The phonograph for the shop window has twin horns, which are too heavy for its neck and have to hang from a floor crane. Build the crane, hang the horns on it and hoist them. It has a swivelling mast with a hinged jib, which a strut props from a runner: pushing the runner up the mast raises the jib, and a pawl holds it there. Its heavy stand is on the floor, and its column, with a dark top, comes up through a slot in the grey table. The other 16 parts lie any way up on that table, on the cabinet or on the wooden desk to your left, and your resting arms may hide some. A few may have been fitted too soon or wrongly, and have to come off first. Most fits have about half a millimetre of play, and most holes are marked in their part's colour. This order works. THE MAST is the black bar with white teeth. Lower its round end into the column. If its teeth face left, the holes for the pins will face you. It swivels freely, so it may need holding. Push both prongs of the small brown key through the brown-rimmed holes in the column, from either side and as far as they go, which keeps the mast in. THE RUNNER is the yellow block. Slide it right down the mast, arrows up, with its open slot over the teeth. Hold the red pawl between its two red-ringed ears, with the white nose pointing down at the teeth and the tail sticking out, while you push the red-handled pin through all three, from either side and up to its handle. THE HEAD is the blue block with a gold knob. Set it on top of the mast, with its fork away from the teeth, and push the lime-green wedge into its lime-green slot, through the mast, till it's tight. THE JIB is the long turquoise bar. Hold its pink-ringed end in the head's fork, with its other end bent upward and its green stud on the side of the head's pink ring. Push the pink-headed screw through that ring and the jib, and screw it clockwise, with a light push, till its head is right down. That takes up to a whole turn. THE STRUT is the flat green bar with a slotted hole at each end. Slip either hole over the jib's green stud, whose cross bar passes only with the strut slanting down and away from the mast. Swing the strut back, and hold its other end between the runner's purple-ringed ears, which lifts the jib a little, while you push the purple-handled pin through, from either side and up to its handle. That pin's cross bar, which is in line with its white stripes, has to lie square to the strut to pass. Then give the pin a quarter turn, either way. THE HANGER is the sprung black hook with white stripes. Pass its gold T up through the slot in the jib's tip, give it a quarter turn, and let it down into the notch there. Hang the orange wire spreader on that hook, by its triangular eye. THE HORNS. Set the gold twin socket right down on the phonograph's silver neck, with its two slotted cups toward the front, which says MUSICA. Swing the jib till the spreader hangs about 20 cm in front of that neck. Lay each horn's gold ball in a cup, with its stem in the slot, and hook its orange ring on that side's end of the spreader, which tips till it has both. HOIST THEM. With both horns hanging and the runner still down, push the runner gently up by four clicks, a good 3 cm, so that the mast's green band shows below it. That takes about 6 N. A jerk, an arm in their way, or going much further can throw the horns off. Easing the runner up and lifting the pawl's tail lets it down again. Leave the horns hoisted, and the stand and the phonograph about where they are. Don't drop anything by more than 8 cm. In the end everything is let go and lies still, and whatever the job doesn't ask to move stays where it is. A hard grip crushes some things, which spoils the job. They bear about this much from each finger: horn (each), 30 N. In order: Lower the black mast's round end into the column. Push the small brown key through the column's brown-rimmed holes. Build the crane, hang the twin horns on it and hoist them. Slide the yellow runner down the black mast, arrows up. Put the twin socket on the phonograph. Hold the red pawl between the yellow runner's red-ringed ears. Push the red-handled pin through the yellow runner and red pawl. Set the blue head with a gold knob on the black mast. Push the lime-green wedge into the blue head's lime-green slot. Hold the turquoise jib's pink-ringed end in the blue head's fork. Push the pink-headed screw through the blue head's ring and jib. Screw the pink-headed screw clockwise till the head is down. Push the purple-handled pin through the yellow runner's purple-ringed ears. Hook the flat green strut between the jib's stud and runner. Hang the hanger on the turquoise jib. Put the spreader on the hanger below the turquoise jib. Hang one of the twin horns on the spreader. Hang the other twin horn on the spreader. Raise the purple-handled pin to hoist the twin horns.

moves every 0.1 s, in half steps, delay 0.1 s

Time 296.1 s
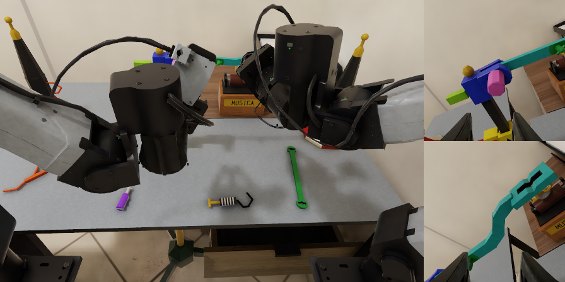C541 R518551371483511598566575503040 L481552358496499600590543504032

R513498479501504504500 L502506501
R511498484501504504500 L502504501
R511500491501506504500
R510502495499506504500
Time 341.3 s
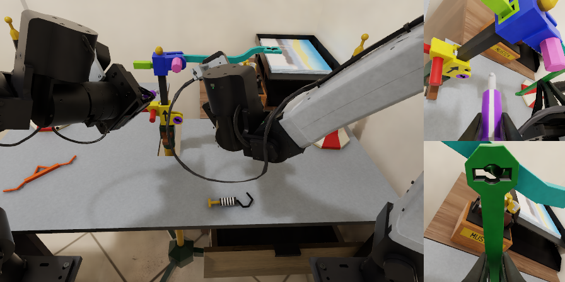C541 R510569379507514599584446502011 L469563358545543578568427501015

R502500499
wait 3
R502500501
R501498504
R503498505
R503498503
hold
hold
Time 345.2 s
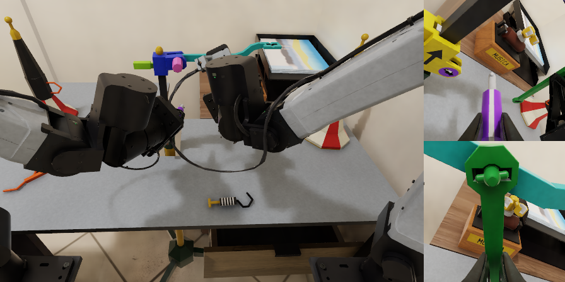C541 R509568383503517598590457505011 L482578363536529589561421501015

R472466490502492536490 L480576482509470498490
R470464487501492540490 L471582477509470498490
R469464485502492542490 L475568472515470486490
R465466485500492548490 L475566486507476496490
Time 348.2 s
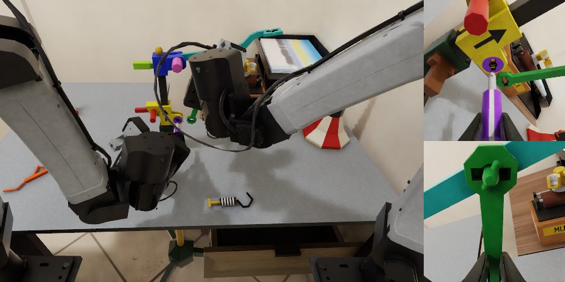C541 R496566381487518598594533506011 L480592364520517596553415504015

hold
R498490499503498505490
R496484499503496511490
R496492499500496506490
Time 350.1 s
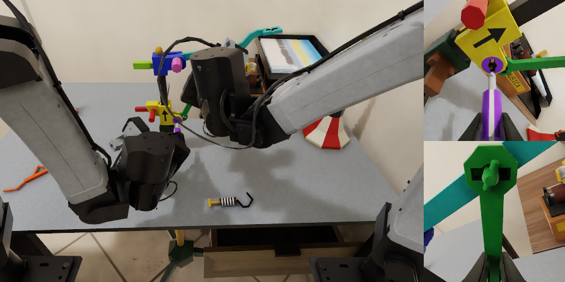C541 R494565381483517597589545507011 L480592364520517596553415504015

R502506501
R502506501
R502506501
R502506501
R504506501
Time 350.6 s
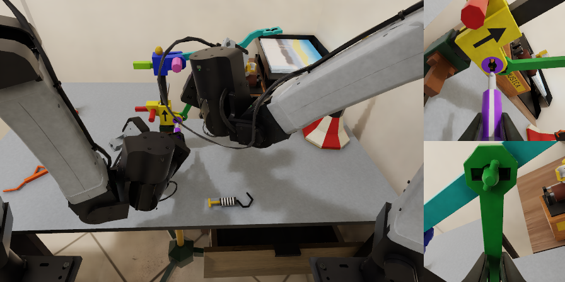C541 R494565381484517597589545507011 L480592364520517596553415504015

R502506501
R502506501
R502504501
R502504501
R502504501
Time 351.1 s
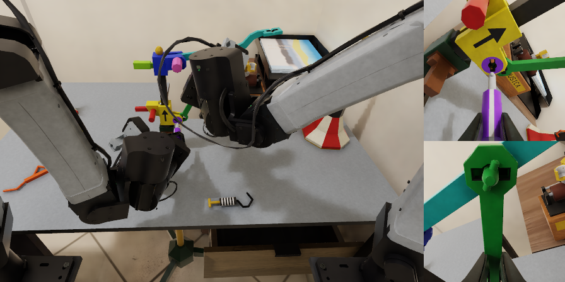C541 R494566381484518597589545506011 L480592364520517596553415504015

hold
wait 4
R498500499501500502490
R496502499501500504490
R496504499499500510490
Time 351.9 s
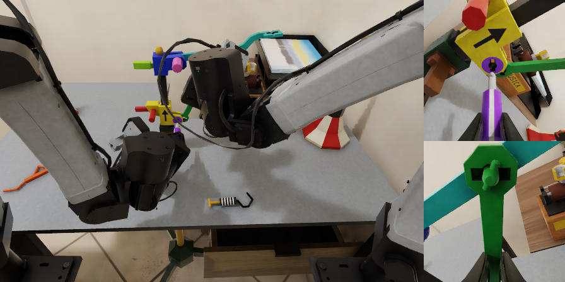C541 R495566381485518597589545506011 L480592364520517596553415504015

R495506496498502514490
R493508496497502518490
R492508498498504522490
R492506498499502516490
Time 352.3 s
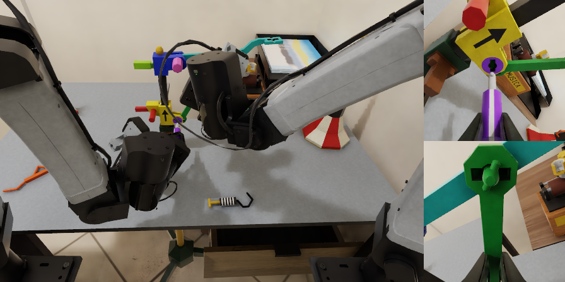C541 R494568381485518597586551504011 L480592364520517596553415504015

R494504498499500510490
R498502499498498506490
hold
hold
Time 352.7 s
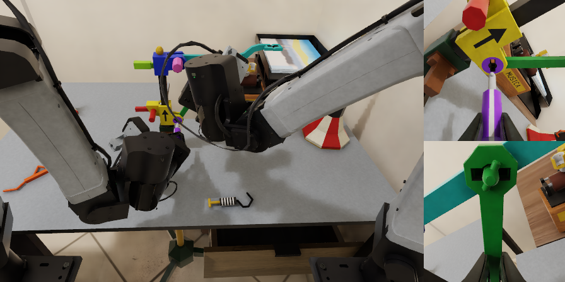C541 R494568381485518597585553503011 L480592364520517596553415504015

hold
hold
R498502499 L499500502500502500490
R497504497 L496500505502506501490
R497508497499494504490 L496502507501508502490
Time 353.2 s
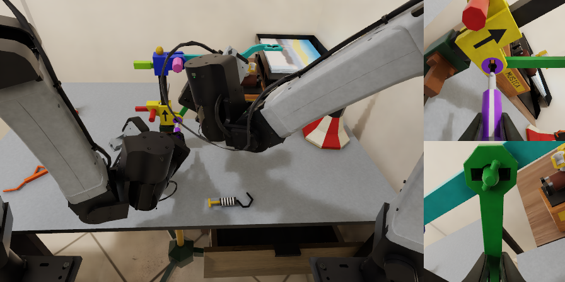C541 R493568381485518597584554503011 L480591365521516596551414503015

R499502498499496504490 L499506504500508506490
R499500498501498502490 L504504501500506506490
L504500499501504504490
hold
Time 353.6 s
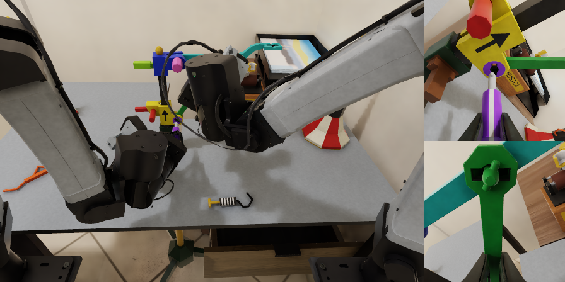C541 R493568381484517597584555504011 L480592365523517596551414503015

hold
hold
hold
hold
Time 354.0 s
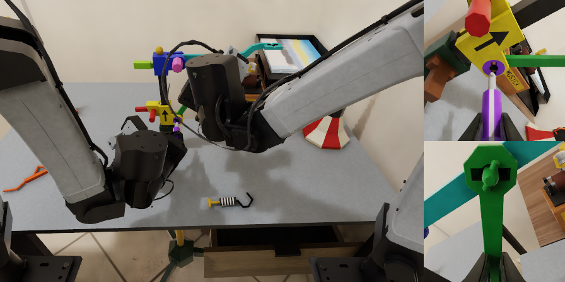C541 R493568381484517597583555504011 L480592365523517596552415502015

L503496505
L506494508502500499490
L505496506
L503500503500502500490
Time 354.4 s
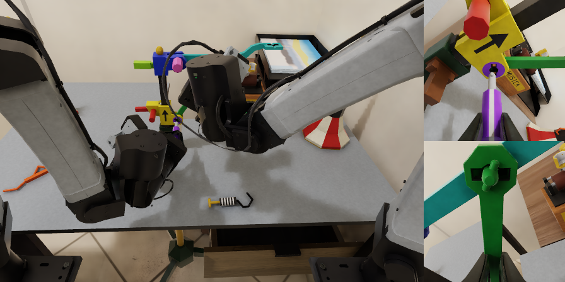C541 R493568381484517597583555504011 L480592365523516596553415501015

hold
hold
hold
hold
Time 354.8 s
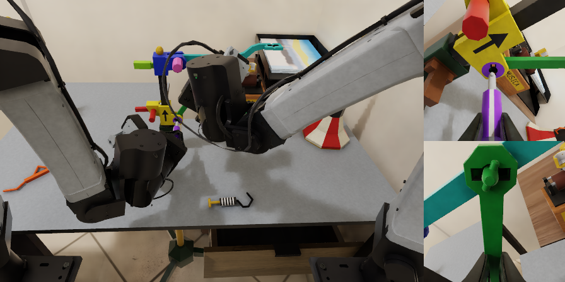C541 R493568381484517597583555504011 L480592366524517596553415501015

hold
hold
hold
L500496500
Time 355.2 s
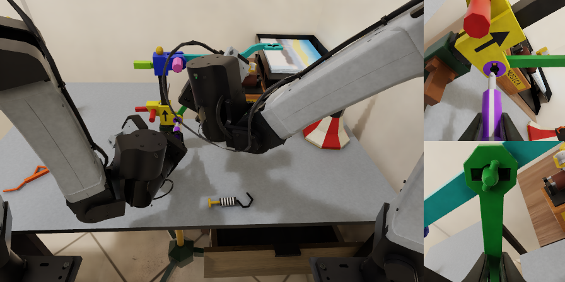C541 R493568381484517597584555504011 L480592365524517596554416502015

R500502500499500498490 L500496500
R502502501499500496490 L500496500
L500496500
R500502500499498498490 L500496500
L500496500
L500496500
L502496501
L502496501
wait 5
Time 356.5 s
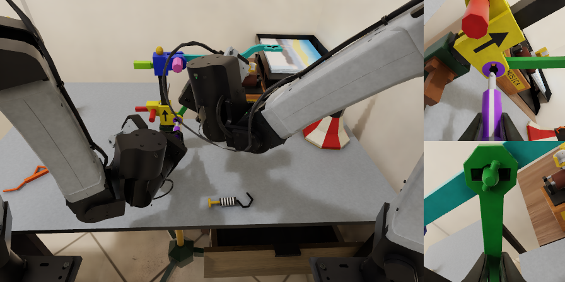C541 R493568381484517597584555504011 L480592366524517596553415502015

L502498507
L502496513
L502496513
L504496514
L504496514502500499490
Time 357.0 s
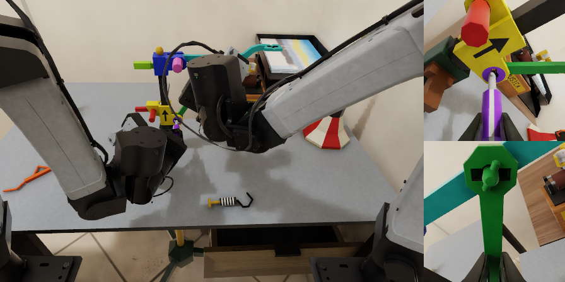C541 R493568381483518597584555504011 L479592367524517596553415502015

L505496512
L502500507
L501502504
L501502504
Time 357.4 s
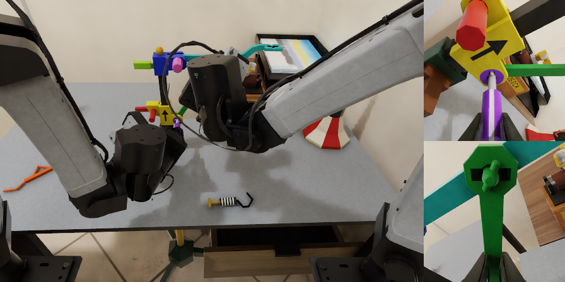C541 R493568381483518597584554504011 L480591368524517596552415502015

L501504504
L501504504
L501504504
L501504504
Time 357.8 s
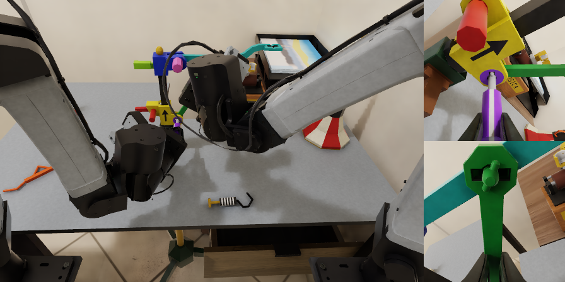C541 R493568381483518597584554504011 L480591368524516596552414501015

L501504504
L501504502
hold
hold
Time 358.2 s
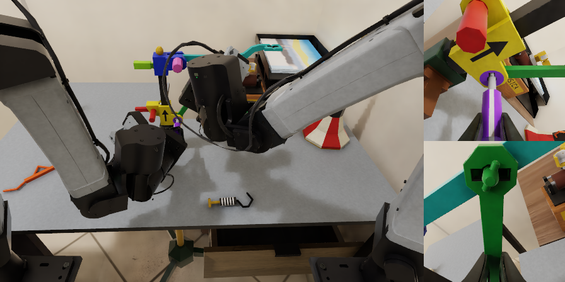C541 R493568381483518597584554505011 L480592368524516596552415501015

hold
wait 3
L500500506
L502498515
L503498520
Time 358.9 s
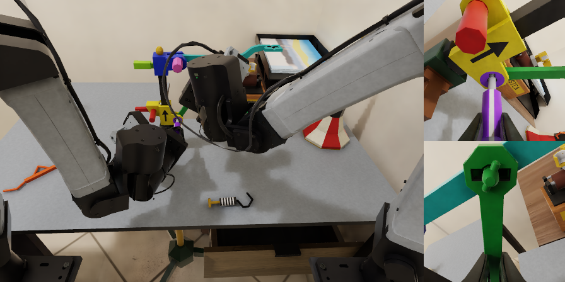C541 R493568381483518597584554505011 L480592370523516596552415501015

L503498520
L502498515
L502498515
L501498517
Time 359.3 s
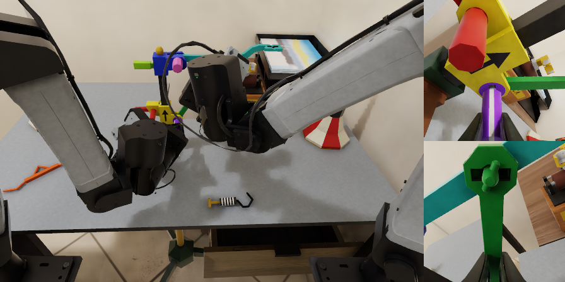C541 R493568381483518597584554505011 L480592372523516596552415501015

L502498515
L499500510
L498500508
L498500508
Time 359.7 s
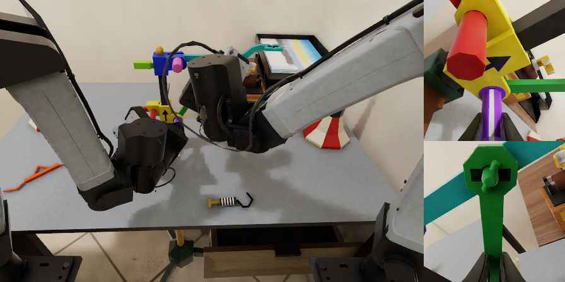C541 R493568381483518597584554505011 L480592373524516596553415501015

L498500508
L498500508
L498500508
L498500508
L498500508
L498500508
L498500508
L498500508
L498500508
L498500508
L498500508
L498500508
L498500506
L501500504
L499494502500498515490
L498488499500496529490
R500496500 L498486499501496538490
R502494501 L501486498501498538490
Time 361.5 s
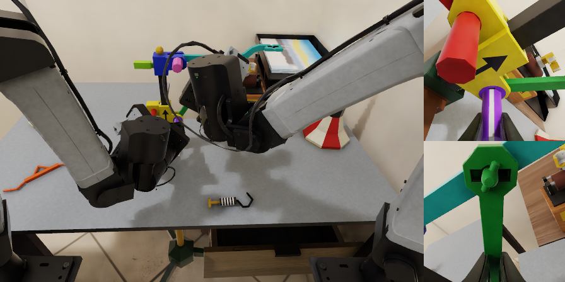C541 R493568381483518597584554505011 L480592373521520596562422503015

R502496501 L499494502501500525490
R500500500 L501500504500502515490
R500500500500500500520 L501500504500502506490
R500500500500500500520
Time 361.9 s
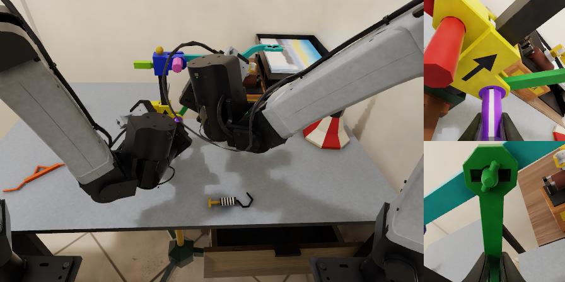C541 R493568381483518597584554504022 L480592373519522596570429502015

R500500500500500500515
hold
hold
hold
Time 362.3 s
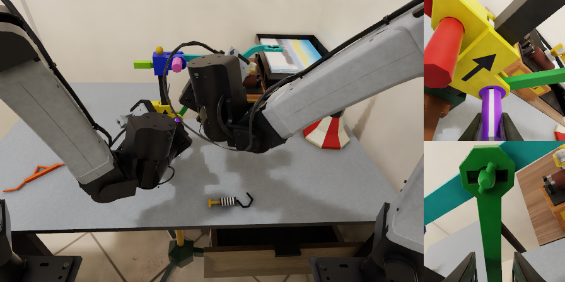C541 R493568381483518597584555504029 L480592373519522596571429502015

R502492494502500499500
R505486491502502501500
R510484482504504501500
R516484475504506501500
R518488468502506501500
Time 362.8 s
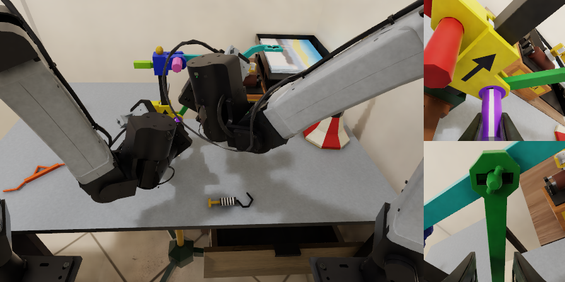C541 R494566378484516597583555505029 L480592373519522596571429502015

R517492465
R544498478496496493500
R571504492492488483500
R573504499491482481500
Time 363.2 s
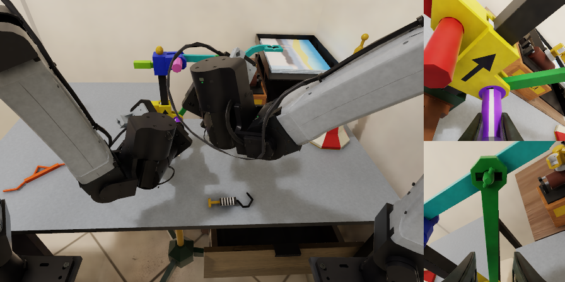C541 R502566374483520597586552504029 L480592373519522596571429502015

R570504502490476478500 L501498502499500504490
R568512497487470473500 L501496502498500506490
R566514495487470473500 L501496502500500506490
R562510494487466473500 L499496502499500518490
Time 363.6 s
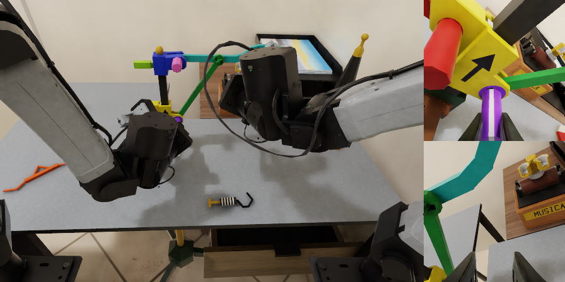C541 R515567375479528594590543507029 L480592373518523596572431503014

R563514492486462469500 L499496502497500530490
R545514490489466474500 L499496502498500529490
R519502491491462474500 L499496502499502533490
R504496495490458472500 L499496502499502539490
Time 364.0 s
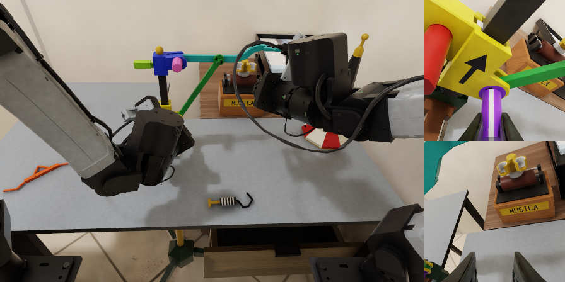C541 R526569374472539588593532515029 L479592373514527595582442504014

R505492497489456467500 L499496502499502546490
R502474501494454471500 L499496502498500548490
R502480499492454471500 L498498501498500549490
R504492499491454468500 L497498503498502549490
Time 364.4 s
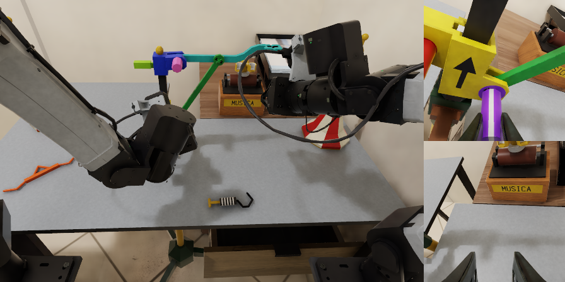C541 R531572372466557575594517530029 L479592373505532595595468505014

R506494502491454468500 L498504501497502551490
R508498502489454466500 L498510501495502553490
R510494501491454468500 L498508501495502553490
R509490505492456471500 L498508501496502549490
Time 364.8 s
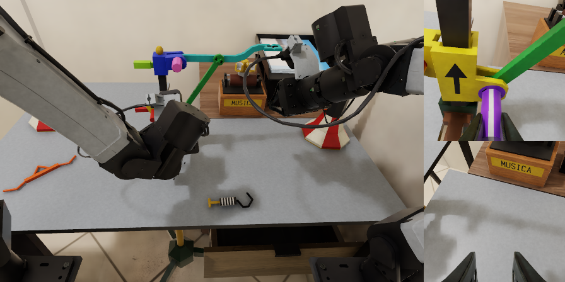C541 R535575371466571562590506543029 L479592373498535594600492505014

R502486507498464479500 L498508501497502537490
R494490507503474488500 L498508501499500531490
R491494502504482495500 L498508501498500529490
R492500498501488498500 L499508502497500530490
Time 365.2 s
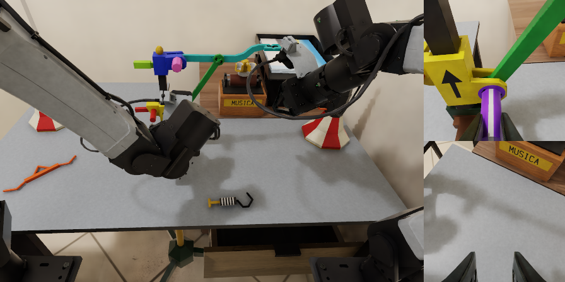C541 R536575370465575556584499554029 L479592373492535593599512505014

R492502498500492500500 L499508502496502526490
R494502498498494501500 L499510502497502532490
R494502498498494501500 L499508502496500541490
R494502498498494501500 L499508502494500548490
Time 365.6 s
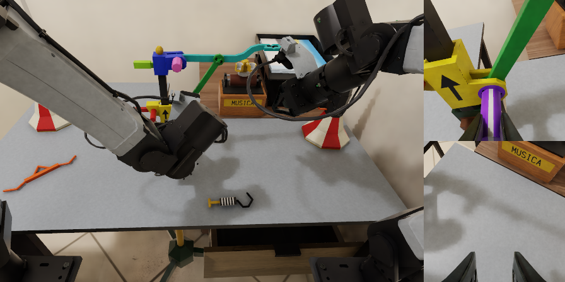C541 R535575370465575555583499555029 L479592373486534593596527504014

R494502498 L498508501496500549490
R496502499 L498506501496502549490
L498508501496502549490
L498502501496500534490
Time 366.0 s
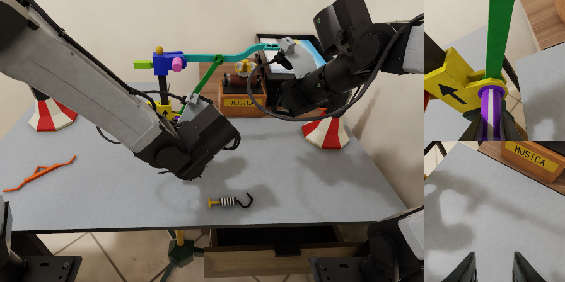C541 R535576370463576554582500557029 L479592373478531592586550503014

L499496502499500516490
R501496504
R501496502
R499496504
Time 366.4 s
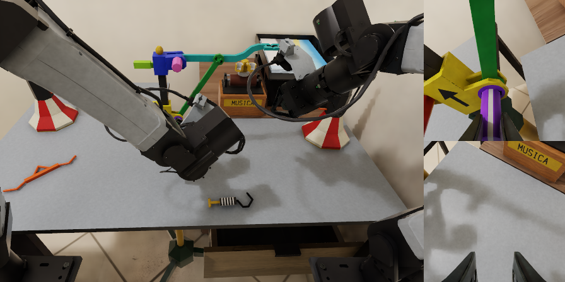C541 R535576369463576553582500558029 L479592373476531592582557502014

R499494504
R499494504
R499494504
R499496502
hold
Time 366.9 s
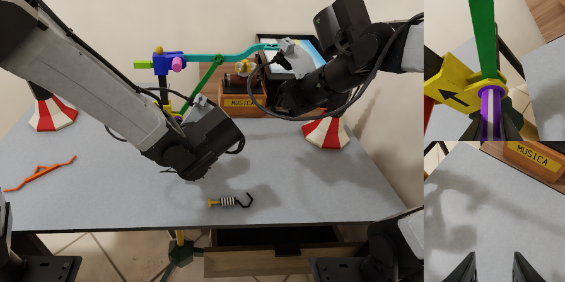C541 R535576370463576553582500558029 L479592373476531592582557502014

hold
L499500502
L500500500
L500500500500500500520
L500500500500500500520
L500500500500500500516
L501502496
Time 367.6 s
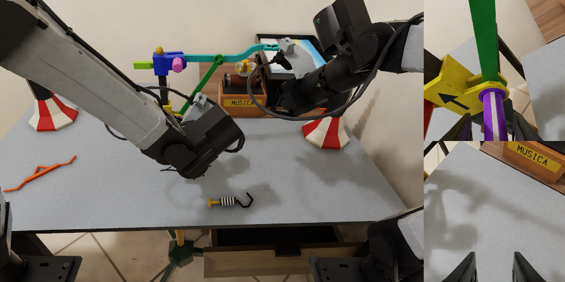C541 R535576370463576553582500558029 L478592374476531592582557502033

L501502496
L501500496
L502498492502500499500
L502494488
L502494478
L505492470
L513482462506498493500
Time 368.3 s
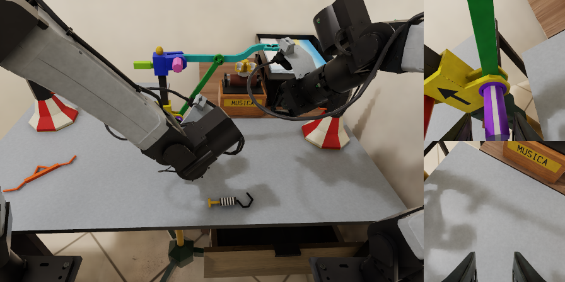C541 R535576370463576553582500558029 L478593371475533591580561500033

L515474465507498490500
L514474469510496488500
L511474476510496488500
L511474478510496486500
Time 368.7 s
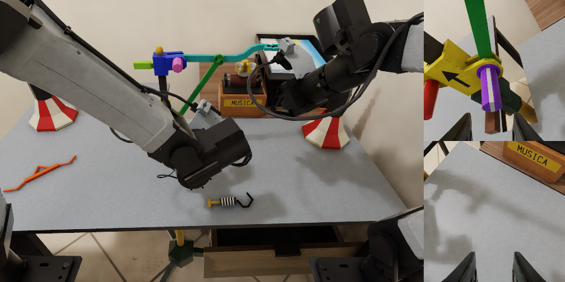C541 R535576370463576553582500558029 L480591366475533591580560500033

L508478479509498490500
L508480479509498490500
L508480481509498492500
L507480483509498492500
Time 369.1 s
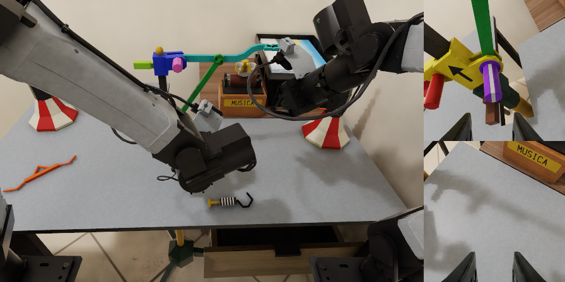C541 R535576370463576553582500558029 L480590364475533591580559500033

L505484489509498492500
L504486493508498494500
L504488495507498496500
L504488495507500498500
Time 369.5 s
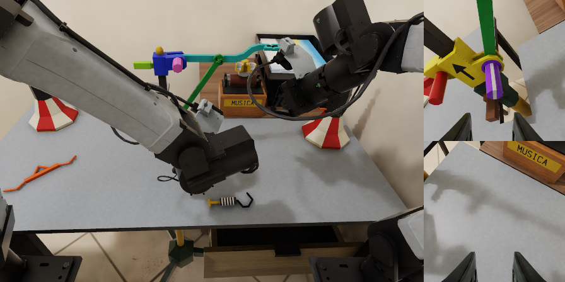C541 R535576370463576553582500558029 L481589363475533591582557502033

L504490495507500498500
L504492495506500500500
L501492496
L501494498
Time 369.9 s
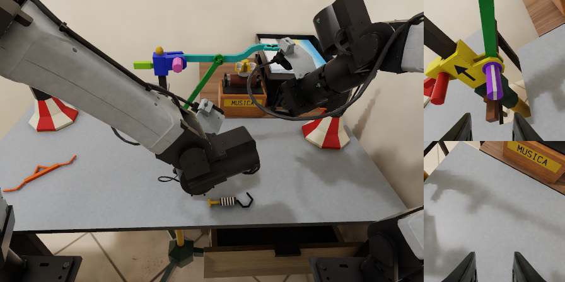C541 R535576370463576553582500558029 L481588362476531592582557503033

hold
hold
hold
hold
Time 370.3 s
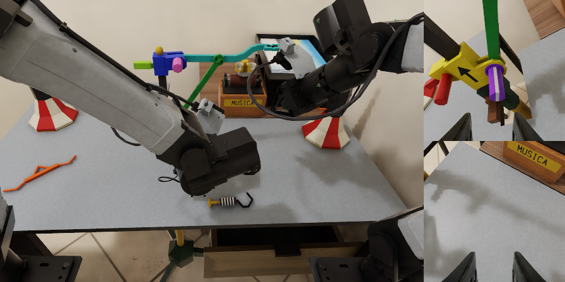C541 R535576370463576553582500557029 L481588362475530592582557504033

hold
L498498499493502496500
L497494497486502492500
L491484495476502489500
L485470494467500484500
L484456489461500478500
L483454487453502476500
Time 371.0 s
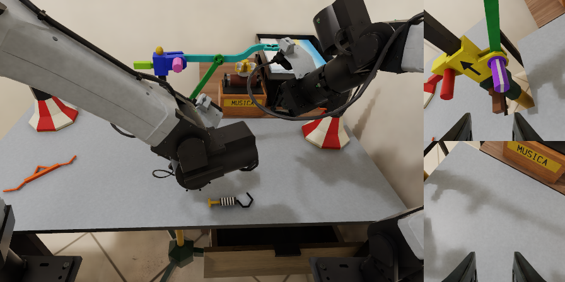C541 R535576370463576553582500557029 L479584360476542588582558495033

L474458482449502474500
L468462474447502476500
R484512489493492488500 L460468467444504479500
R468524480484482476500 L457470462444504479500
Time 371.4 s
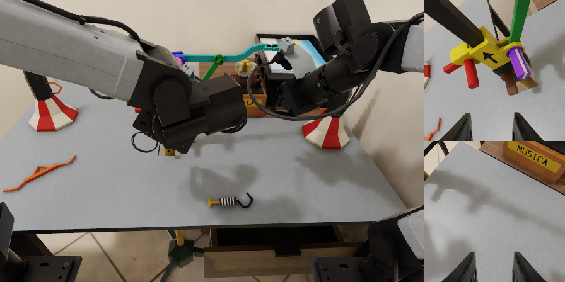C541 R534576369463576553582500558029 L473577357478563574586549484033

R457534470476474468510 L452472459444506479500
R457538468473472463510 L450472456444508479500
R460534467476470462505 L447474453444510479500
R459528469480468463500 L447476453444512479500
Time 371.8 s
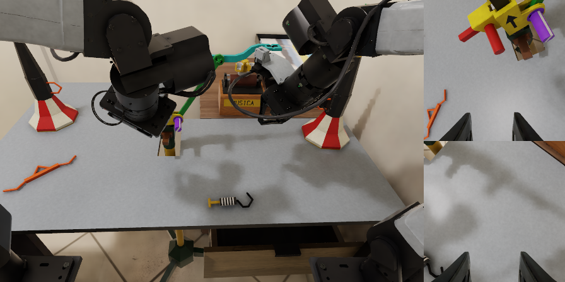C541 R526580363470589534572497569039 L462572352481582554588538474033

R464528466480466463500 L445480452446514478500
R465528464480466463500 L446482450447518476500
R467526465482464461500 L443492454448522472500
R467524465484464462500 L442500456450526471500
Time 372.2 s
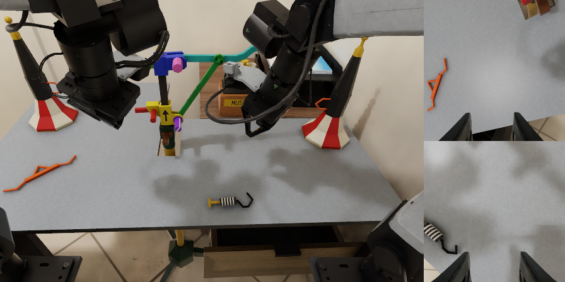C541 R518583356485597517557495582039 L447569346488595528591522465033

R481518480490474472500 L467504465464524475500
R484516483491476474500 L469520476468530476500
R486516477489474474500 L457534489468530474500
R480518475489474474500 L452538494472530475500
